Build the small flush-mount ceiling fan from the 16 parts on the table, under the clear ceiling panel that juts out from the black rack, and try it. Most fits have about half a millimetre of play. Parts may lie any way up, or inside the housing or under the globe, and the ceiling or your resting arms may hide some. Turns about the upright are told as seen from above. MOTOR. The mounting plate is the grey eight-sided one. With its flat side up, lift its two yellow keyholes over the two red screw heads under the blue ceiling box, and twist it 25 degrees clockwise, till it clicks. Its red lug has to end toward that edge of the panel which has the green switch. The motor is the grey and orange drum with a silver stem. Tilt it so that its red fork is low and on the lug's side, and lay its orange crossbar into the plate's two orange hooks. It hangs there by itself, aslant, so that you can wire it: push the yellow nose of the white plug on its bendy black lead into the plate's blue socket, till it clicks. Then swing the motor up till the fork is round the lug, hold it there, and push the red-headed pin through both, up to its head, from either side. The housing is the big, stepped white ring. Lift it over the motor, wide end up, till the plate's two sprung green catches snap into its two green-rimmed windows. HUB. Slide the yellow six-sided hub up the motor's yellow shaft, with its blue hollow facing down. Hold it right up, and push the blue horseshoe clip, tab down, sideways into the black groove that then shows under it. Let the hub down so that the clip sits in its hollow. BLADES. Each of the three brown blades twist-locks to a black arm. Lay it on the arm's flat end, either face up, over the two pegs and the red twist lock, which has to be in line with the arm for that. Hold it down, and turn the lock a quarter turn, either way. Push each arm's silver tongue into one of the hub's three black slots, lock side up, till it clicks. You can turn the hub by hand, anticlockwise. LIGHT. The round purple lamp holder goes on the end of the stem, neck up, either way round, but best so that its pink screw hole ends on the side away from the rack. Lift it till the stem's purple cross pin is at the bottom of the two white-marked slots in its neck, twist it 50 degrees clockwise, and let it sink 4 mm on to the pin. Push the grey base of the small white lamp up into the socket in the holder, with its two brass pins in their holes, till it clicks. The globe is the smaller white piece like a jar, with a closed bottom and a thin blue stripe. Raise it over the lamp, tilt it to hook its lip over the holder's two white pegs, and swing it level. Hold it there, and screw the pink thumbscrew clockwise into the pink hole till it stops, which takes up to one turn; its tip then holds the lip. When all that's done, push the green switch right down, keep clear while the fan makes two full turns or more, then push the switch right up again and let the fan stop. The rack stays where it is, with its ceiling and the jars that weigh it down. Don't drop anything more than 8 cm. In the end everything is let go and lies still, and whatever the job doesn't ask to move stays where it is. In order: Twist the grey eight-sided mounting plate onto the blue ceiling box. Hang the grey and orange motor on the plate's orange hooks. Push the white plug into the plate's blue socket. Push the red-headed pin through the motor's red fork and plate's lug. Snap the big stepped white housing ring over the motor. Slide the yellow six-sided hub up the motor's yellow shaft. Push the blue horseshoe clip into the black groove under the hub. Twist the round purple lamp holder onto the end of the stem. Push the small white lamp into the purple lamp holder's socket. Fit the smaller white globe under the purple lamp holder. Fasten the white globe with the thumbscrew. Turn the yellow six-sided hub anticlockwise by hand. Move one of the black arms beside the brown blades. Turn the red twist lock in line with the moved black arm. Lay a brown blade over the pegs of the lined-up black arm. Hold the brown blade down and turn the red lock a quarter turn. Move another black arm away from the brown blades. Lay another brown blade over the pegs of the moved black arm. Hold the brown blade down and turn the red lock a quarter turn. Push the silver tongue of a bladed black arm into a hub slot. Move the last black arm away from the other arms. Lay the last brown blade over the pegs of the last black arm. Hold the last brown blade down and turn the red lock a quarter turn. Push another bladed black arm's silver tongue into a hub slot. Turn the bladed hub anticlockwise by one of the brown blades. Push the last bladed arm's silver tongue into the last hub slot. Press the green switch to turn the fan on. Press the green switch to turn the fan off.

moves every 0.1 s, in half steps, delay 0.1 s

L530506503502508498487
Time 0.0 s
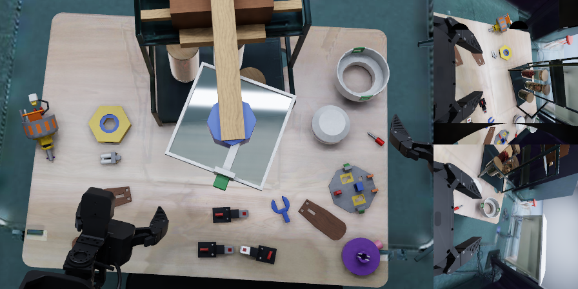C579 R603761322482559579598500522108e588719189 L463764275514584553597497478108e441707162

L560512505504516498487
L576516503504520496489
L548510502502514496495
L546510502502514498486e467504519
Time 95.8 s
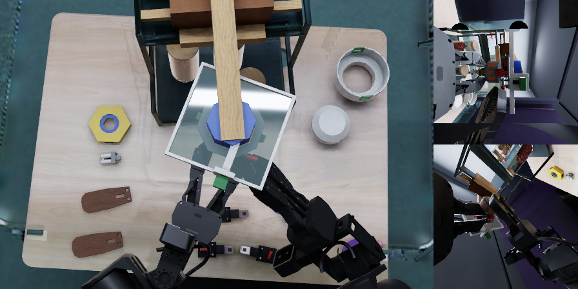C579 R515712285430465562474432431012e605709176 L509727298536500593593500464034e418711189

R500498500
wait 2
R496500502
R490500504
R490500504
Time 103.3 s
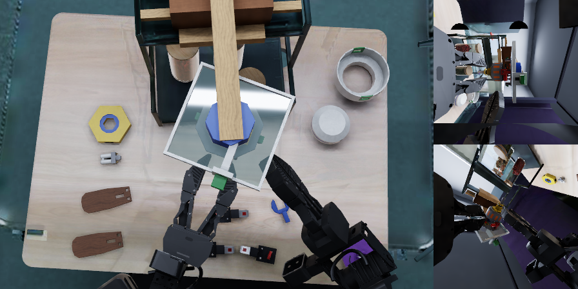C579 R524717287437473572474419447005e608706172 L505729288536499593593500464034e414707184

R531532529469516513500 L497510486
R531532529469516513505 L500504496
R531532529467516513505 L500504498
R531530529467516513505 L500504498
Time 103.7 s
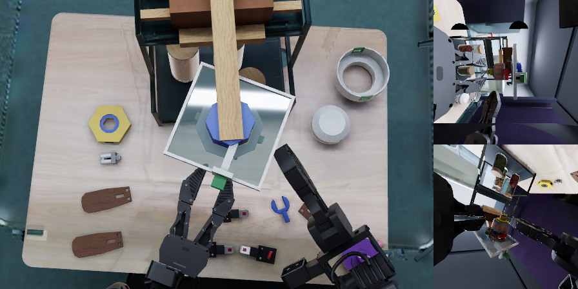C579 R531725293447487584478407471006e607705170 L504730285536500593593500464034e413705182

R529528529469516513500 L500504498
R531530529469516513500 L500504498
R531530529467516513500 L500504498
R531530529467516513505 L500504498
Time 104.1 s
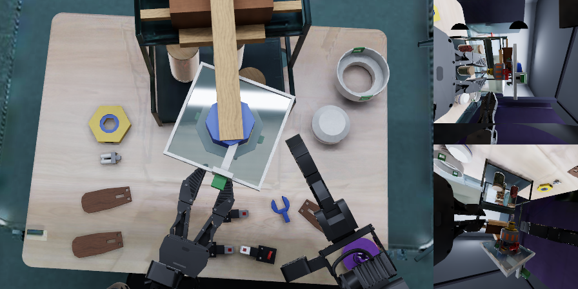C579 R537732299458504591485401497010e605705168 L504730285536500593593500464034e413705182

R531528529469516513505
R531528531469516513506
R533526533471516513500
R534524535471516513505
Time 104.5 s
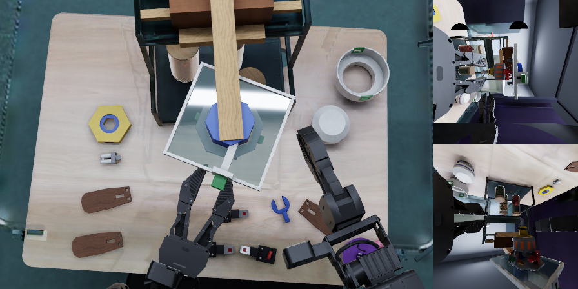C579 R544739304467524591495403523015e602707168 L504731285536500593593500464034e413705182

R534526535469516513500
R532524535469516513505
R534524535471518513500
R534524535471518515500
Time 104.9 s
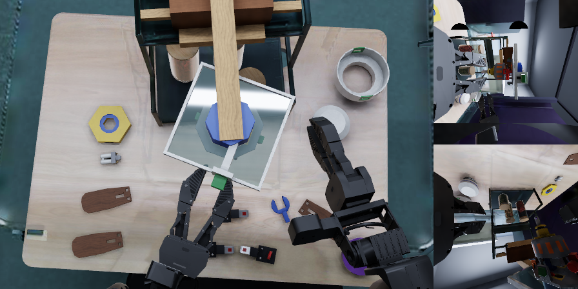C579 R550747310474543586508412546019e598710172 L504731285536500593593500464034e413705182

R532526535469516515500e490522546
R534526535469516513500e496522556
R530526535470516511500
R528528535469516513500
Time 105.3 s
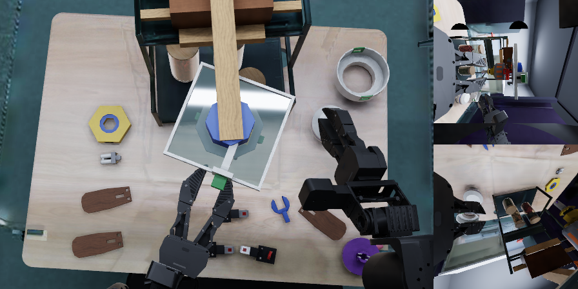C579 R557753315478560577522426564021e595715181 L504731285536500593593500464034e413705182

R530528537469516513500
R534524539471518513500e504514580
R532526537469518513500e512508586
R530526537468514511500
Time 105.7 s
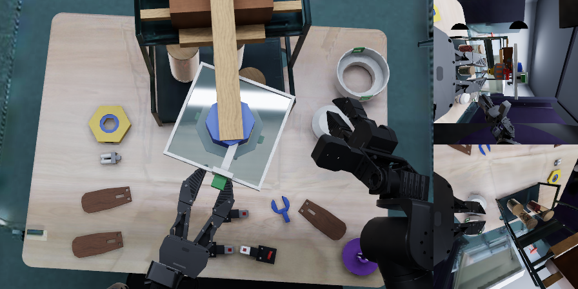C579 R563761321480575562537447576021e592718195 L504731285536500593593500464034e413705182

R530524539469514513500
R532526537469516513500
R534526539469518513500
R528524535472516511500e514482587
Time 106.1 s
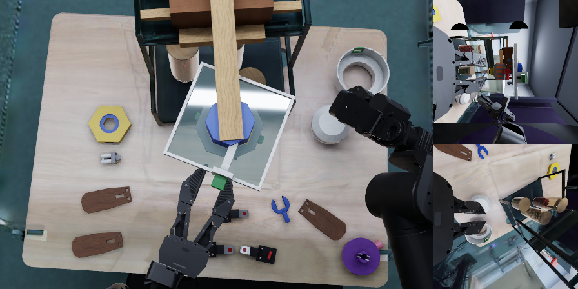C579 R570768326478587545549470582021e593718211 L504731285536500593593500464034e413705182

R523518533476514509500e519478577
R523516525480510505500
R513508515490504504500
R509506512492504504500
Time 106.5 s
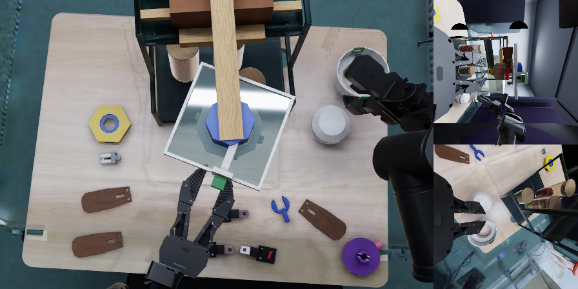C579 R574772331476591533557487581021e594715225 L504731285536500593593500464034e413705182

R508510510488506505500
R509508514490506504500
R504506510492504502500e509486528
R504506506492502502500e513486523
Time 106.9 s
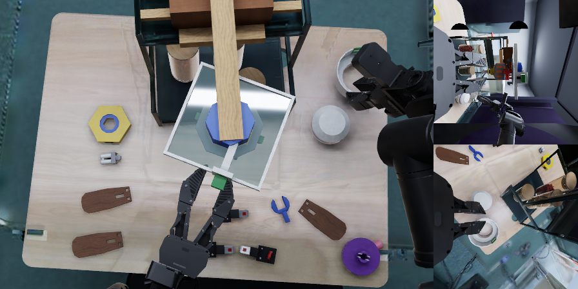C579 R576773332474593527560494579021e594713230 L504731285536500593593500464034e413705182

R508504510494502500500
R506506508494504502500
R504508506492504502500
R502504504494502502500
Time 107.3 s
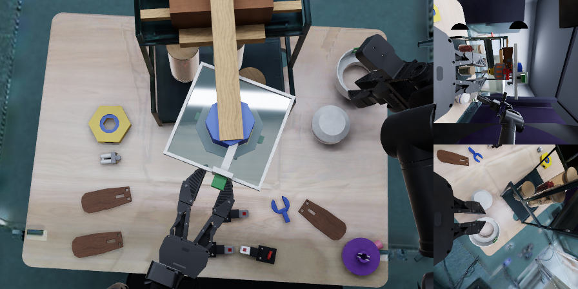C579 R577775334473593523562498578021e595711234 L504731285536500593593500464034e413705182

R498500504
hold
hold
hold
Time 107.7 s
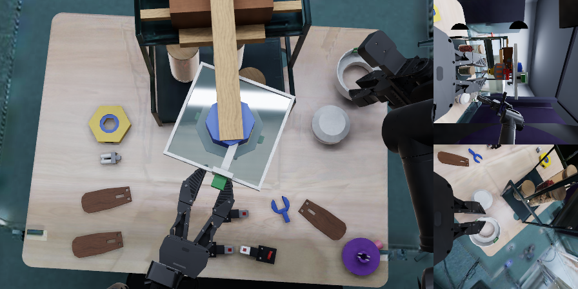C579 R578775334473594522563500578021e595710235 L504731285536500593593500464034e413705182

hold
hold
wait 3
R494520504
R490536506
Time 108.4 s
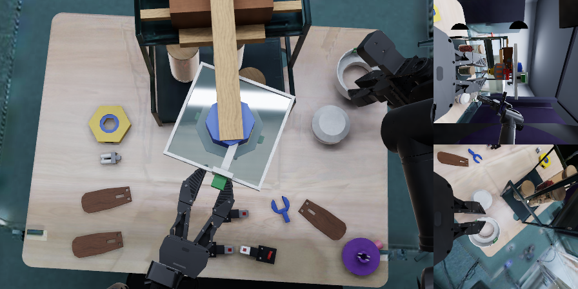C579 R577776334473594522562500578021e595710236 L504731285536500593593500464034e413705182

R490538502
R494530504
R496524504
R496518504e504494510
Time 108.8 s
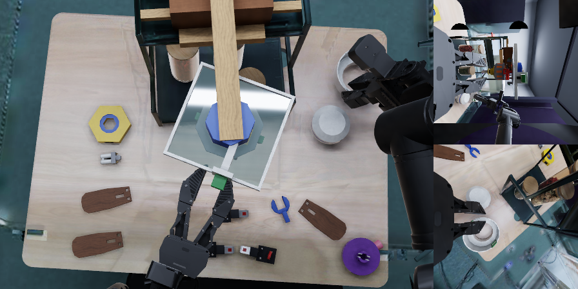C579 R575782335473594522562500578021e592711237 L504731285536500593593500464034e413705182

R496516504498502500500e509492512
R504512502
R502512502
R500514504
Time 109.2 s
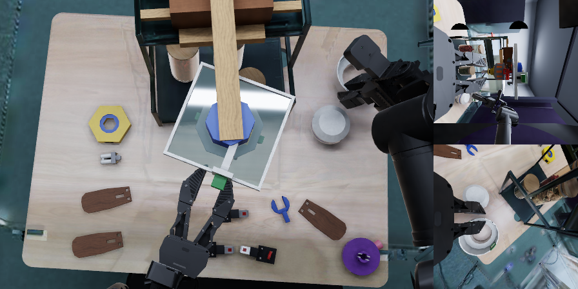C579 R574786336472594521563501578021e593710238 L504731285536500593593500464034e413705182

R496514504
R498508502
R500502500500500500489
R500500502500500500489e510496502
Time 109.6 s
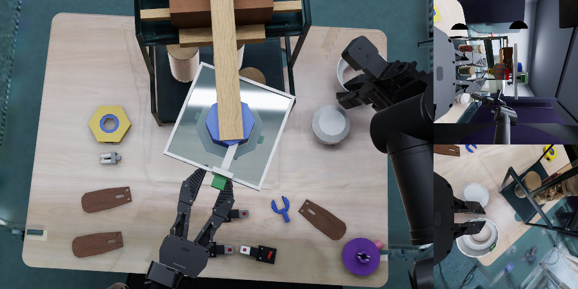C579 R574788336473594521563501578020e592710239 L504731285536500593593500464034e413705182

R500500502500500500491e510496502
R508500502
R506500500
R506500500
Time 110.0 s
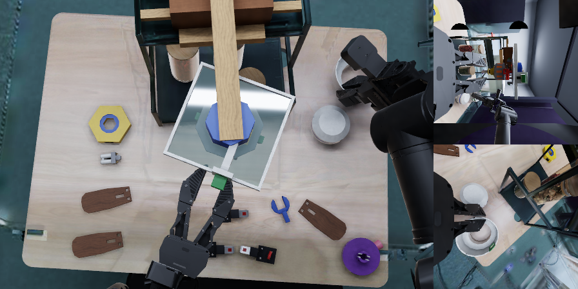C579 R573788336472594521563501578010e593709239 L504731285536500593593500464034e413705182

R506500500
R504500500500500498491
R504500500500500498491
R504498500502500500495
R504500500500500500495
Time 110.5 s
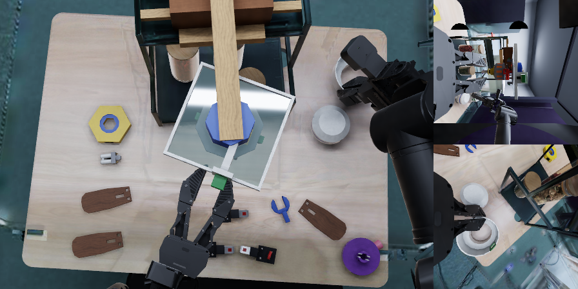C579 R573788336472594521563501578006e593709239 L504731285536500593593500464034e413705182

R506500500500500500495
R506500502
R504500500
R504500500
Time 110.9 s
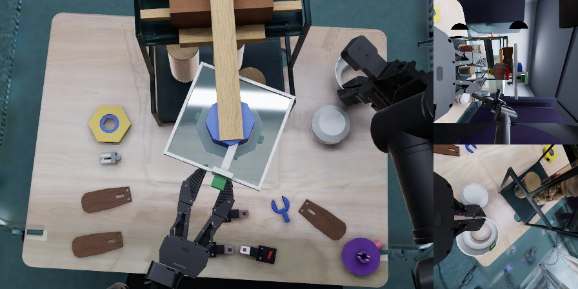C579 R573788336472594521562501578006e593709239 L504731285536500593593500464034e413705182

R504500500
R504500500
R504500500
R504500500
R504500500
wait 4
R500472498 L510520494506512508540
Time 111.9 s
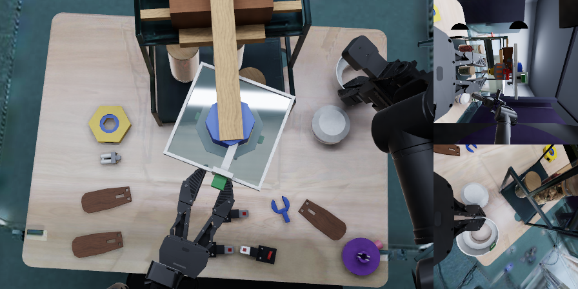C579 R574788336472594521563501578006e593709239 L504731285536500593593500464034e413705183

R500444498 L520540489515522517540
R496428494510490496495 L520550497515526523540
R491430482514480493495 L522544503513526521540
R493458478510484494495 L514526505511518514534
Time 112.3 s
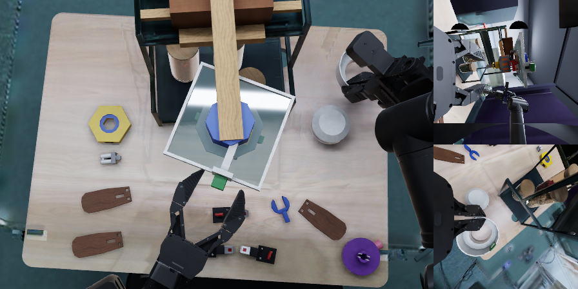C579 R573777335472593522559498580006e597709236 L508738283550497587586514451078e411706188

R491464468512484493495 L514526505509516512524
R484456457514480495495 L522530505511518516511
R484458455514480495495 L518530509511516516500
R486462451514482495495 L521528511509516514500
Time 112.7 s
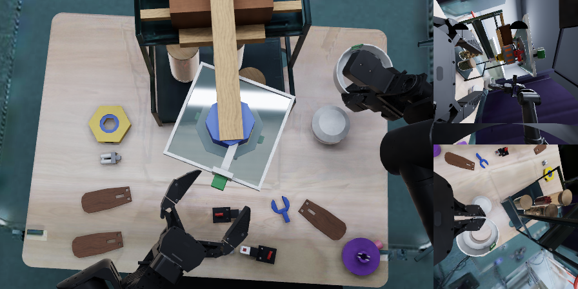C579 R571768328473592527549489587006e604710227 L512744283561497579577526442107e411708194

R483464443516482497495 L527530511509518514500
R481464435516480497495 L527532513509518516500
R488480456510488498495 L519520511506512510500
R486484457510488500495 L521520511506510510500
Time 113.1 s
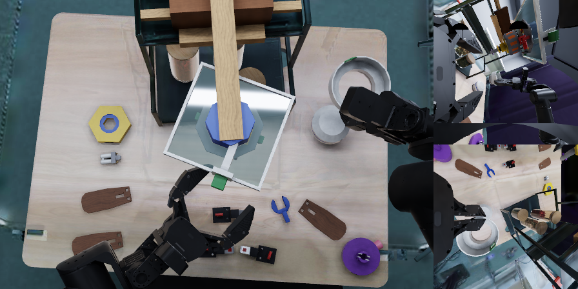C579 R568761318471590532538480590006e610710215 L516750285570500571566537435107e412710200

R482480447514486501495 L530526509507516512500
R477478431516484501495 L535532512507518516500
R484488453510490502495 L521518511506510510500
R482494451508490504495 L522518509506510510500
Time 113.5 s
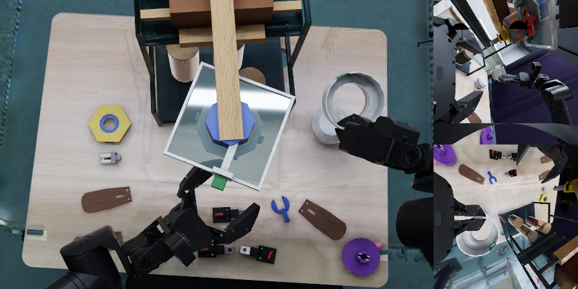C579 R564757308467587538529471591006e614709202 L521755286577503564556546431107e414712205

R477490443512488505495 L532528507507514514500
R473492425514486505495 L537532512509516516500
R484496449508492504495 L524520509504512508500
R480504449506492506495 L526520507504512510500
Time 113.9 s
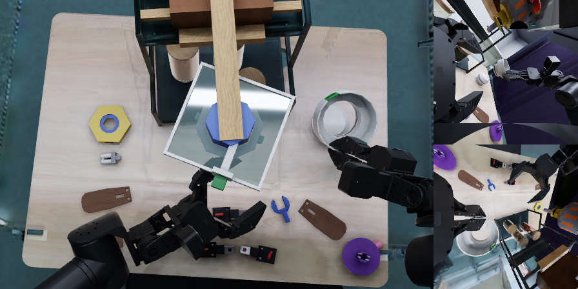C579 R560755297461582542523464591006e616706188 L527761287582508556544553428107e417714210

R470504447512490509495 L536528504507514514500
R463512430511488512495 L544530506509516516500
R480510453506492508495e512470455 L528520507504510510500
R476516457506492510495e510474466 L510504506
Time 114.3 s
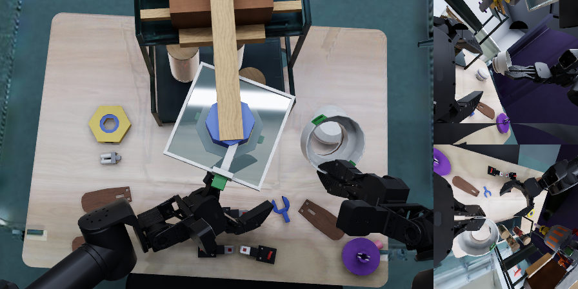C579 R554756287453576545519459589006e617701176 L533766288587513548532560427107e421716215

R466520455511490514495
R461530444507488514495
R476522461502492508495
R477522477502494510495
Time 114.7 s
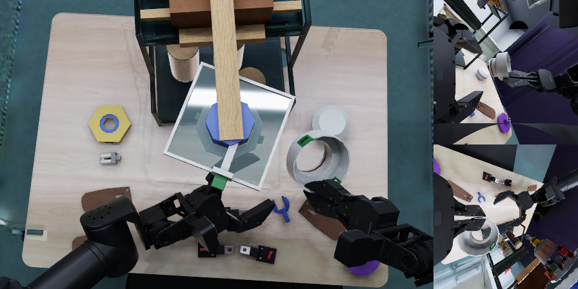C579 R548759279444569546516455588006e618697170 L533767288587514548531560427107e421716216

R473520487505494512495
R477524487502494510495
R480516493502496508495
R484514495500496506495
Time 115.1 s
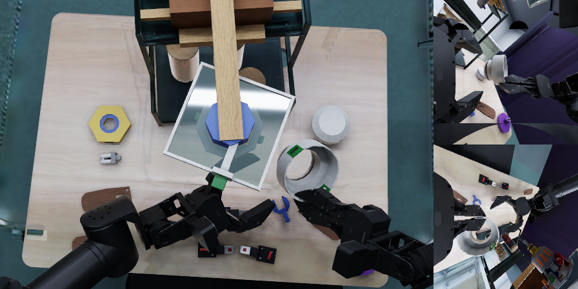C579 R543763276437564545516454587006e618697170 L534767288587514548531560427107e421716216

R486510497502498506495
R488506499502498506495
R488506497
R488504499502498504495
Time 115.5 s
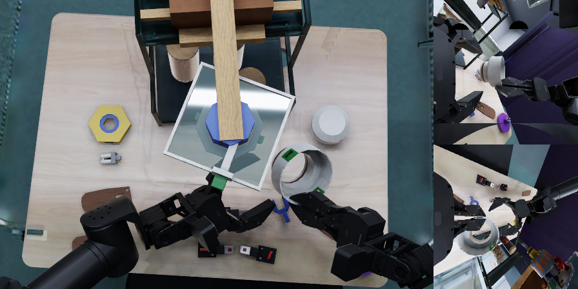C579 R541766275434562544515454587006e618698171 L534767288587514548531560427107e421716216

R488504499
R490506498502498504495
R492502500
R496500500
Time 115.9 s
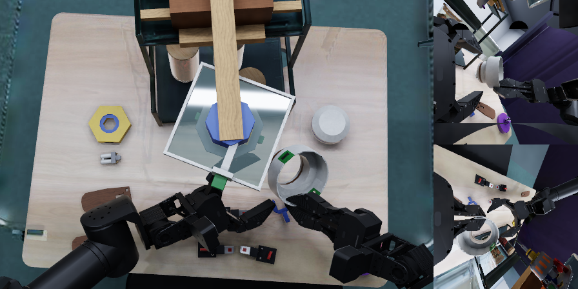C579 R540767274433560544515453587006e618698172 L534767288587514548531560427107e421716216

R496498502
R496498500
R496496500
R496496500
R496496500
R496496502
R496496502
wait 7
L519502511500502500500
L533504521500504500500
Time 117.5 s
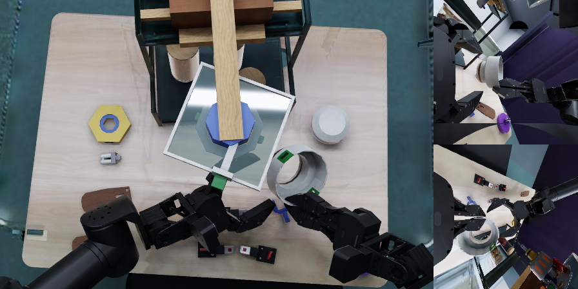C579 R539767275432559544515453587006e617699172 L534767288587514548531560426107e422717217

L533504523
L523506517502502502500
L521508511
L517508511500502500500
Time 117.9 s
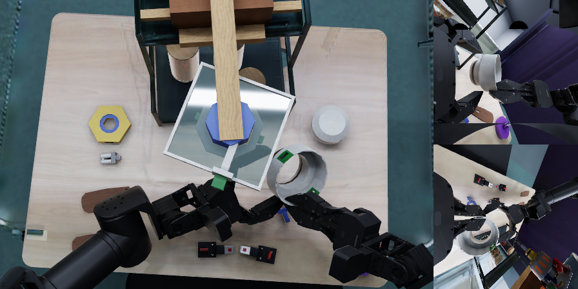C579 R539767275432559544515453587006e617699172 L541767292588513546529561426107e427718220

L512508509
L508506508
L508504506500500502495
L508504504500500502495
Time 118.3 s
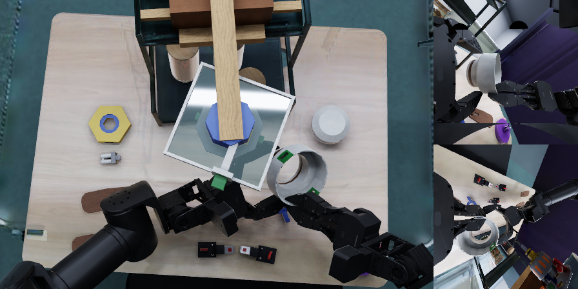C579 R539767275432559544515453587006e617699172 L543767294588513545529561426107e430719222

L508502504
L508502504
L504506504
L502506502500500500483
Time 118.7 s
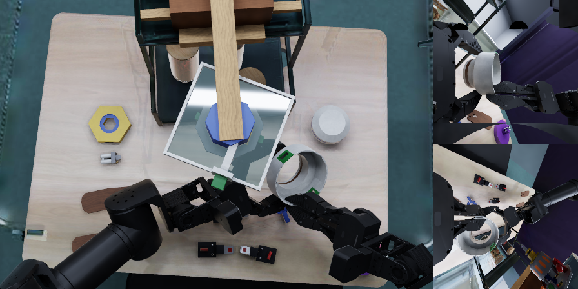C579 R539767275432559544515453587006e617699172 L545767295588513545529561426102e431720223

L500506500500500500483
L498504498500502500486
L498502498500502502494
hold
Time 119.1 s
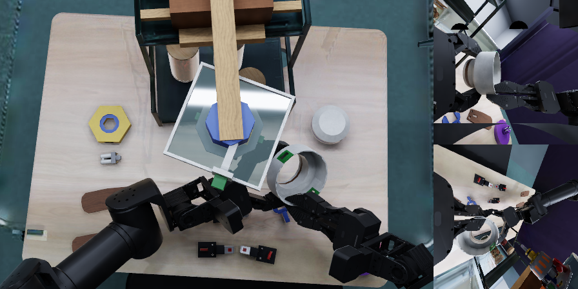C579 R539767275432559544515453587006e617699172 L546768295588513545528561426086e432720224

hold
L496504500
L496504500500498500482
L496504500500498500482
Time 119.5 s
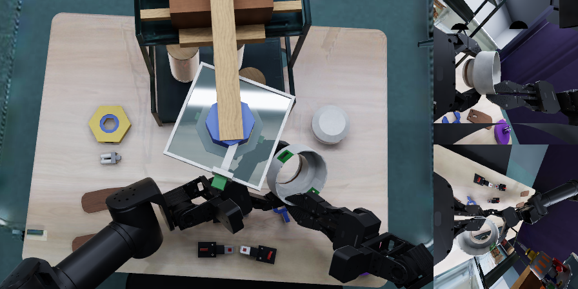C579 R539767275432559544516453587006e617699172 L546768295588514545528561426084e432720224

L498502500500500500485
L498502502500500500487
L498502502500500500487
L498502502500500500487
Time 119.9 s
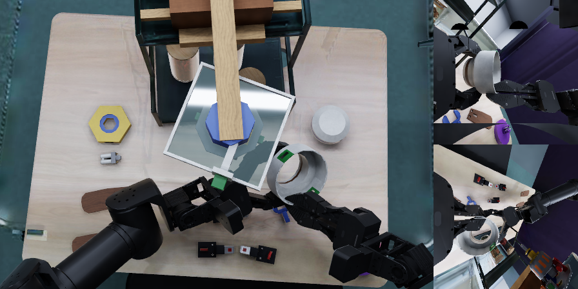C579 R539767275432559544516453587006e617699172 L546768295588514545528561426082e432720223

L498502502
L496502502
L496502502
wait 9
R500502500500500500514
hold
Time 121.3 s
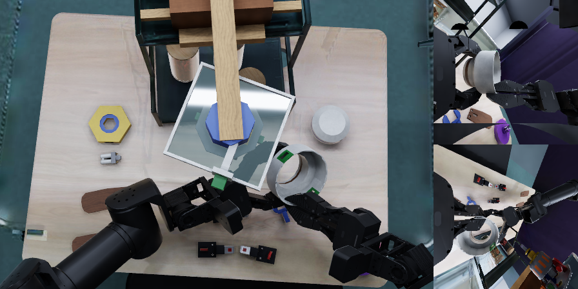C579 R539767275432559544515453587006e617699172 L546768294589513544528561426082e432720224

hold
R500500500500500500496 L504496498
R500500500500500500492 L504496498
R500500500500500500493 L504496498
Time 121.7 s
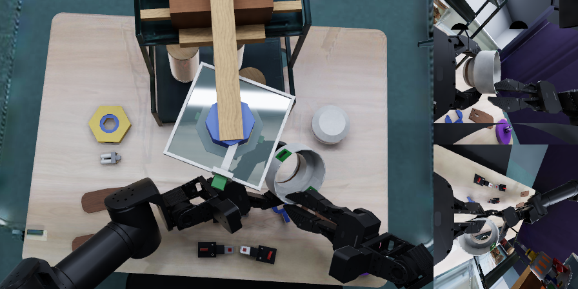C579 R539767274432559544515453587014e617699172 L545769295588514545528561426082e432720224

L504496498
L504496498
L504496498
L504496498
R500500500500500500507 L504496498
R500500500500500500507 L502498498
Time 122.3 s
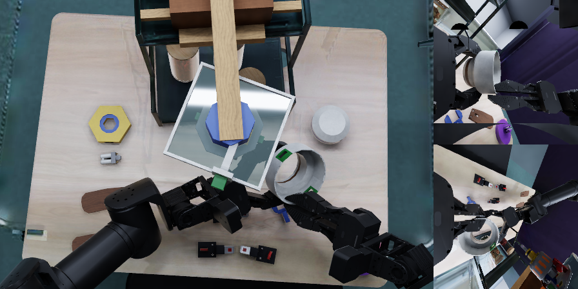C579 R539767274432559544515453587010e617699172 L545768295588514545528561426082e432720224

R500500500500500500506
hold
hold
hold
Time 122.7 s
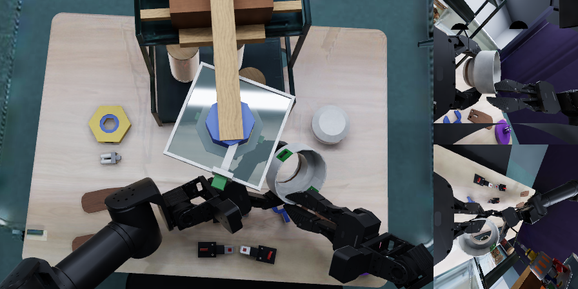C579 R539767274432559544515453587016e618698171 L545768295588513545528561426082e432720224

hold
R516486489
R533472481
R545464474
R547462472
R529476483
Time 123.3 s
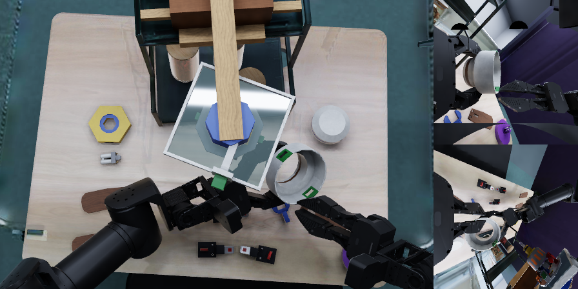C579 R545761270432559544515453587016e621693168 L545768295588514545528561426082e432720224

R512492495
hold
hold
hold
R507470514506498506540 L487504513494490496490
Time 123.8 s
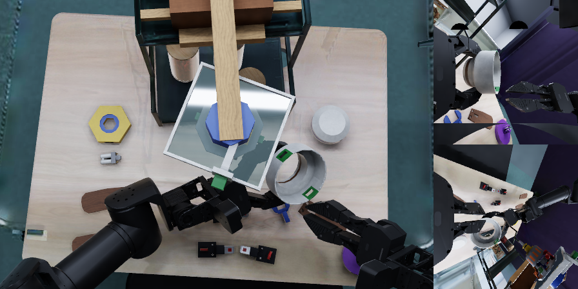C579 R547760269432559543515454587016e623689167 L545768295588514545528561426082e432720223

R513444527512494509540 L471508523488482491490
R519442533514494507540 L463512530486480491490
R506448544518498503538 L461512530488480491490
R492452552522502503527 L463508530488480491490
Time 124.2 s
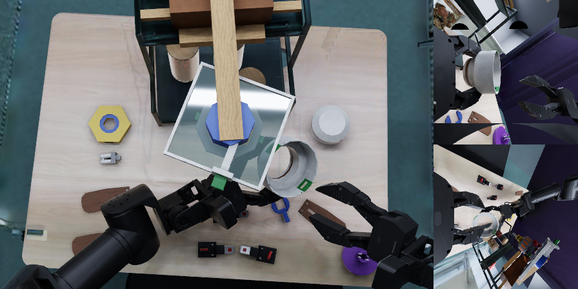C579 R549750274428552546515448584058e625688169 L540769299584512553540553425082e432720221

R482448557524502505516 L463510528486480491490
R488468537514502503506 L475506519492486494490
R484474541518504501500 L470504511492486490490
R474472551526508501500 L460502512487482485490
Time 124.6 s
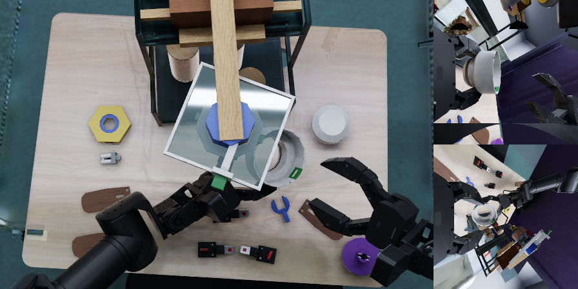C579 R547742283427544553518437576079e624692171 L534770303578511562552544427082e432721218

R474472549524506503500 L462504508487484487490
R470478551526508505500 L460496498487482485490
R467482562532512503500 L452486492485480479490
R472488541522508503500 L466488490489488484490
